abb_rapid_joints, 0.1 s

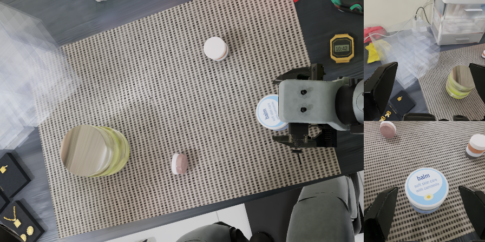R joints -3 -41 9 9 10 -15 64, 188 -139 46, 23 81 -54, 96 -29 -1, 70. L joints 12 18 79 -41 -23 50 -83, 152 283 225, 90 -34 -27, -35 -94 3, 82. Camera 90 -226 771, 16 30 -94, -24 -91 -33
T_ROB_R: MoveAbsJ [-3.5,-40.5,8.5,9.1,10.3,-15.3,64.3], vmax, fine, tool0;
T_ROB_R: g_MoveTo 70.1;
T_ROB_L: MoveAbsJ [12.2,17.9,79.5,-41.3,-23.0,49.9,-83.3], vmax, fine, tool0;
T_ROB_L: g_MoveTo 81.8;

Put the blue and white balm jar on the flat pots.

T_ROB_R: MoveAbsJ [-6.3,-37.1,10.4,16.6,9.3,-20.6,64.8], vmax, fine, tool0;
T_ROB_R: g_MoveTo 69.0;
